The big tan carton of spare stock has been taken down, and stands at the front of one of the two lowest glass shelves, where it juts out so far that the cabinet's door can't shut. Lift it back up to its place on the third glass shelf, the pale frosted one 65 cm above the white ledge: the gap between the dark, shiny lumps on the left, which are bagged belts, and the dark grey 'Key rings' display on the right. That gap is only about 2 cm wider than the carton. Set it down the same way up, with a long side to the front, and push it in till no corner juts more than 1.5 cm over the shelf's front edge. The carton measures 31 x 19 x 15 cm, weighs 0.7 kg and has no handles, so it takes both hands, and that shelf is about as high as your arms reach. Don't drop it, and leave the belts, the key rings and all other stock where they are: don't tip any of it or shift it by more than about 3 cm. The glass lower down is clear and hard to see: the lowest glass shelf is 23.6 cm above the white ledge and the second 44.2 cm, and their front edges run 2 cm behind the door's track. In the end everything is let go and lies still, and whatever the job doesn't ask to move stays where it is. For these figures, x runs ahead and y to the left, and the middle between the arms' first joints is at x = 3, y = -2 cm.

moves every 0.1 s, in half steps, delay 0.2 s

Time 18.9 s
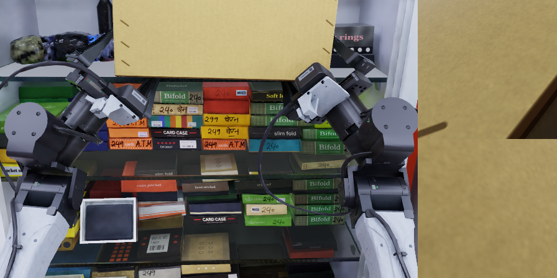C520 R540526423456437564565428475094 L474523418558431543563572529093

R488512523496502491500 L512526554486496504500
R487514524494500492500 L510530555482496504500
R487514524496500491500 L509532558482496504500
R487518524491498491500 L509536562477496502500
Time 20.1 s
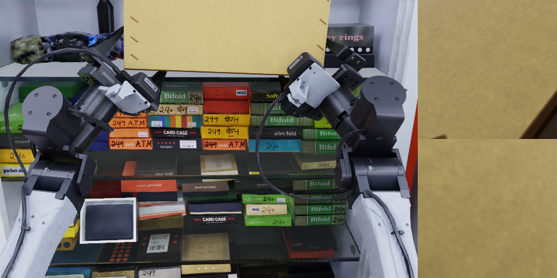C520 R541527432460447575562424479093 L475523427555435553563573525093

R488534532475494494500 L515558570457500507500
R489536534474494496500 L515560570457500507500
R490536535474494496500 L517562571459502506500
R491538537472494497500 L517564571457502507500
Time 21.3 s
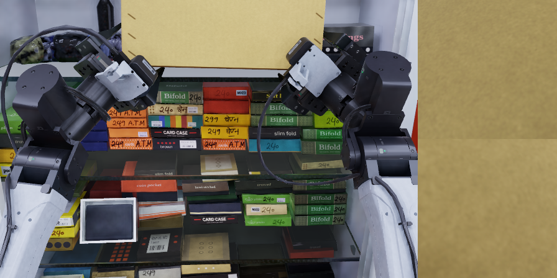C520 R540526432459460582561421492093 L474522428552445565564576513093

R495536537484496499500 L524562566473504508500
R496530530488496499500 L522556558475506507500
R496522524491496500500 L522552549479508507500
R497516517493496499500 L523548540482508508500
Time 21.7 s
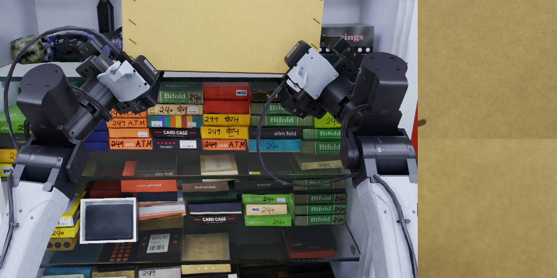C520 R540529434458464583560420495093 L474524432551448568564576510093

R496512511 L522544534484508509500
R495510509 L522544534484508509500
R497508508 L522542534484508509500
R496506506 L523540531486508508500
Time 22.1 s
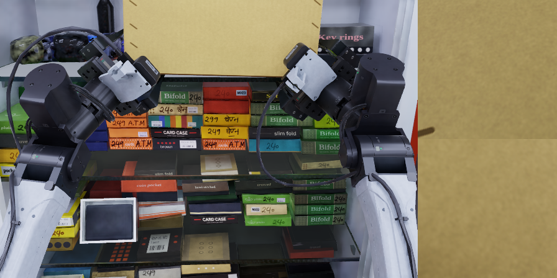C520 R540530436458466584560420497093 L474525433551449570564576509093

R494502501 L521536526488508508500
R493496494 L518530520490508507500
R492492488504496500500 L518526516492508506500
R493490485506496499500 L518526516493508508500
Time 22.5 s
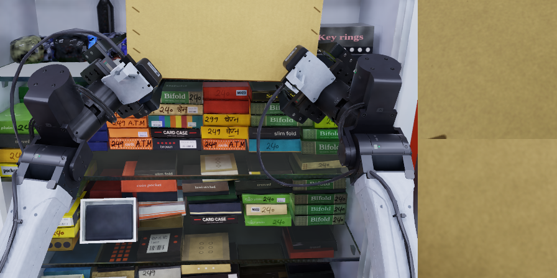C520 R541532439459469586560420500093 L474527435551452571564577506093

R492492488506496499500 L517526514493508508500
R492494493 L518526516493508508500
R493494494 L518526516493508508500
R493494494 L517526514493508508500
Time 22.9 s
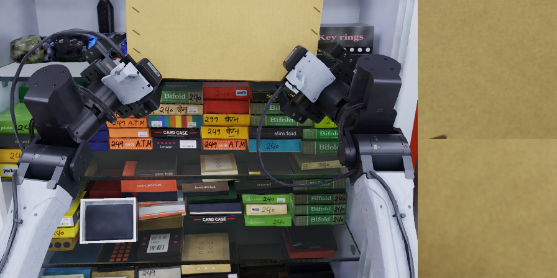C520 R541532439459468585560420500093 L474527435551452571564577506093

R493494494 L518526516493508508500
R494494492 L518526516493508508500
R494494492 L517526514493508508500
R492494493 L517526514493508508500
R493494494 L518526516493508508500
R493494494 L518526516493508508500
R494494492 L517526514493508508500
R496494491 L516530515493508508500
R498496492 L511534515493508508500
R504500494 L504540514493508508500
R509504496 L502540508494508507500
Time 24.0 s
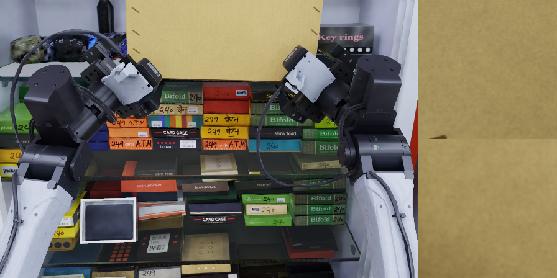C520 R541533439458468585560420500093 L474528436551452571564577506093

R512502497 L504530500498510505500
R515502495 L500532500495508504500
R519502498 L496532502493506503500
R522504496498504505500 L492532502490504502500
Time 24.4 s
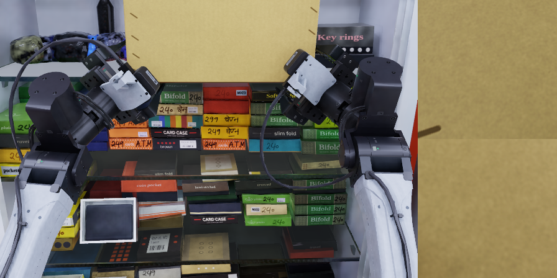C520 R541533439455468583558419501093 L473530437553452570562578506093

R523502498499506507500 L491528504489502501500
R528498498500508509500 L485528507488502499500
R532494498500510509500 L482526508490500498500
R530492499500512509500 L483522510490498498500
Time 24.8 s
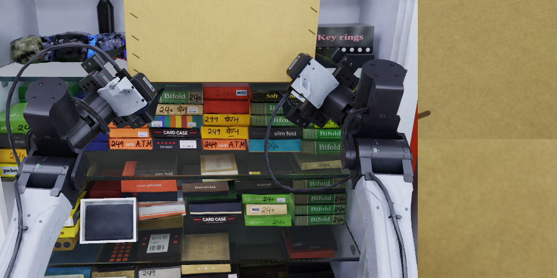C520 R541535438451470582557418503093 L473532436556453568561579505093

R530488499502514510500 L483516512491494495500
R531486501503518512500 L483514512490494493500
R531486501503518512500 L483514512490492493500
R531486501503518512500 L484514514490492493500
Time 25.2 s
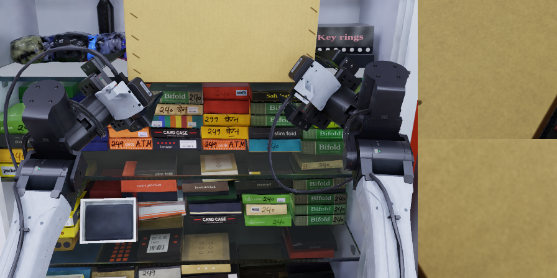C520 R541536438449471581556417506093 L473534435559454567559580503093

R531486501503518512500 L484514514490492493500
R532484503502518510500 L484512514490492493500
R528482503504516509500 L484508514493492494500
R526484504504516509500 L486506513493492494500
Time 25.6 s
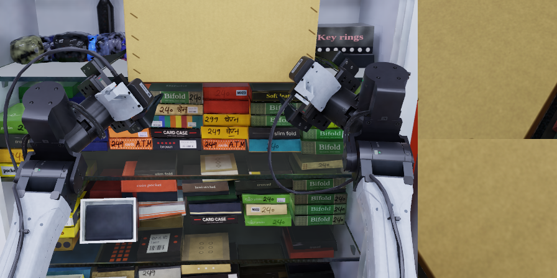C520 R541536438448471581557418507093 L473534435559455567560580502093

R523484503505514506500 L489502509496494495500
R519486502504514505500 L489496505500494496500
R514488502503510503500 L490492502503494497500
R509492500503506501500 L492492502503494497500
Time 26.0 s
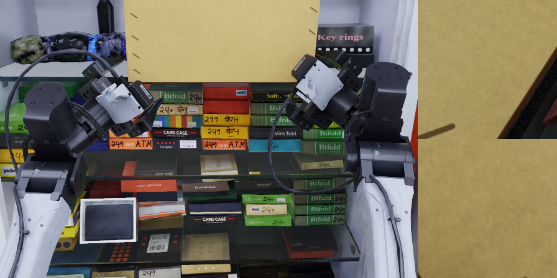C520 R543536438452470582559419505093 L473536436559457569560580498093

R503496501 L495490498
R501500502 L497492497
L498494496
L500494496
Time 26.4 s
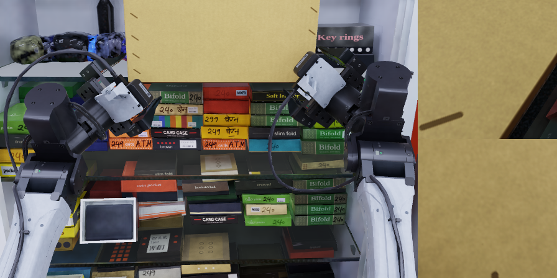C520 R544534438455468584560420501093 L472536437556457571561579500093

L502494495
L502494495
L500496496
L500496496
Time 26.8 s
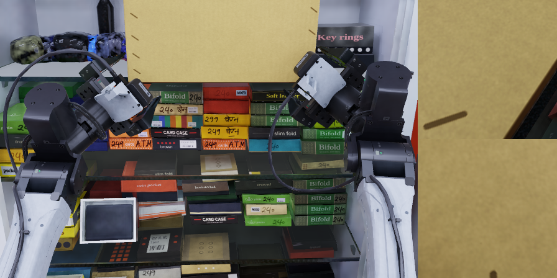C520 R544534438456468584560420501093 L471536437556456571562579500093

L500496496
L501498497
hold
L501498497
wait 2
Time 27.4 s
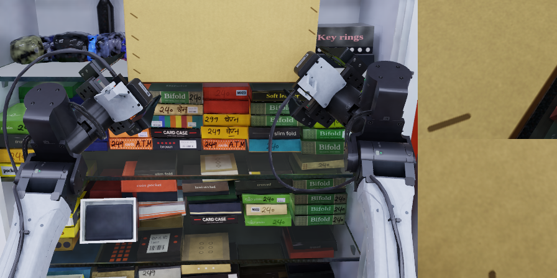C520 R544534438455468584560420501093 L471536437556456570562579501093

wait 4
R499500489 L500498487
R500500480 L501498478
R500502456498504501500 L502498453498498501500
R499504430496504502500 L501500436
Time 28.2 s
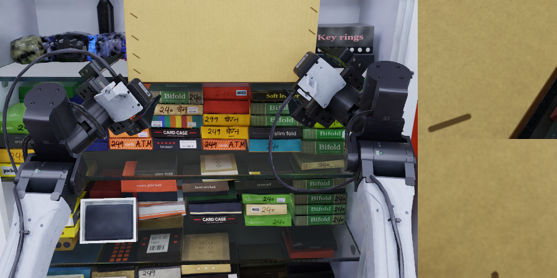C520 R544534438455468583559420501093 L471536437556456570562579501093

R495498412495506502500 L502488422494494501500
R494494410493508503500 L502480422492492502500
R491482436491504504500 L502470446489490501500
R494480468489506505500 L499482494481488502500
